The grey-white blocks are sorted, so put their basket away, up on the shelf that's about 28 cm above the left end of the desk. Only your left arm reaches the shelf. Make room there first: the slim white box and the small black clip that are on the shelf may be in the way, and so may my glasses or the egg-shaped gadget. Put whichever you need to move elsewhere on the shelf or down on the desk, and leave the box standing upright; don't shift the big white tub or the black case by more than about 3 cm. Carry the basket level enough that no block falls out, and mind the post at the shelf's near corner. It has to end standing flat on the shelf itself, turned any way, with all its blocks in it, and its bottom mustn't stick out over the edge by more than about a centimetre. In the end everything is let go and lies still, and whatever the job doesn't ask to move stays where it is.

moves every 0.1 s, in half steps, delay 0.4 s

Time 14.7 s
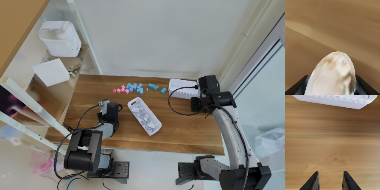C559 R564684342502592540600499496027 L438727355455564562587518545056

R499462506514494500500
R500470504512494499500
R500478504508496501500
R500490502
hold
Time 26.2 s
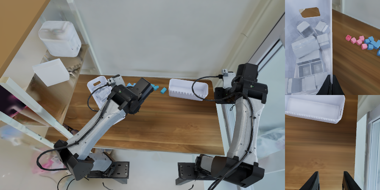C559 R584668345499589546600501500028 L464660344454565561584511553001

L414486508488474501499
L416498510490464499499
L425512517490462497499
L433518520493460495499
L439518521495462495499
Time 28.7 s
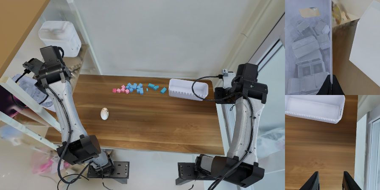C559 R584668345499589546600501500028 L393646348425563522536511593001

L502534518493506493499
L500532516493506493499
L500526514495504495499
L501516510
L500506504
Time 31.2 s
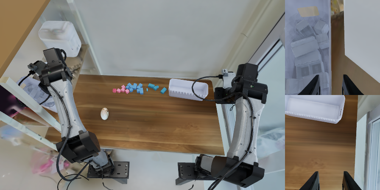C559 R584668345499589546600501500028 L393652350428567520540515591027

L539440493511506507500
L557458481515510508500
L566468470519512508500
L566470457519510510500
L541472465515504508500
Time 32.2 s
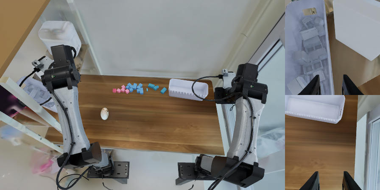C559 R584668345499589546600501500028 L409639345431564533549507587027

L512484483509502507500
L512488487507500507500
L512490487505500507500
L514490486507502505500
L514488484507502505500
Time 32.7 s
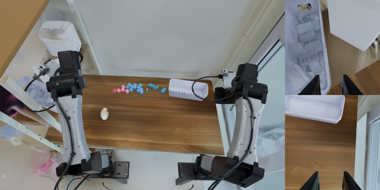C559 R584668345499589546600501500028 L414639343433563539553504585027

L512486483509502505500
L506488487507500505500
L501490490505498505500
L499490494503498504500
L499490494503498504500
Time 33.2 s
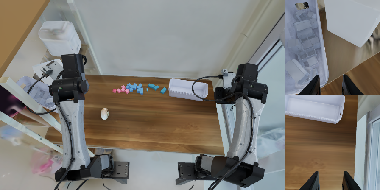C559 R584668345499589546600501500028 L417639341433561543555502583027

L499490494503498504500
L499492494
L499494494
L500496496
hold
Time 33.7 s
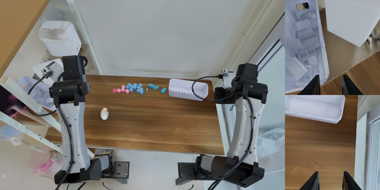C559 R584668345499589546600501500028 L418638341433560544555501583027

hold
hold
hold
hold
hold
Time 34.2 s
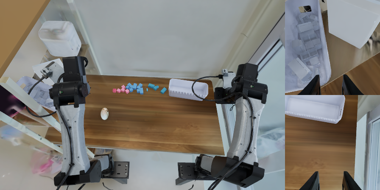C559 R584668345499589546600501500028 L418637340432558544555501584027

hold
hold
hold
hold
hold
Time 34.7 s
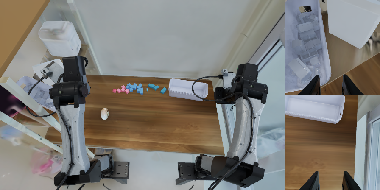C559 R584668345499589546600501500028 L418637340432558544555501584027

hold
hold
hold
hold
hold
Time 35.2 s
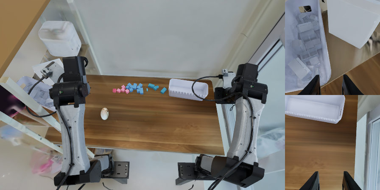C559 R584668345499589546600501500028 L418637340432558544555501584027

done
